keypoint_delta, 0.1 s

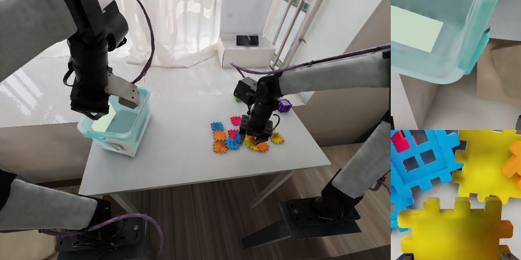R 225 499 363, 3 100 -5, 95 -4 -30, 43. L -234 303 316, -35 92 15, 13 21 -97, 61. Camera 560, 4 78 63, 100 -5 0

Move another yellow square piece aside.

R503500474508498507477502509 L500500500501501496499499504
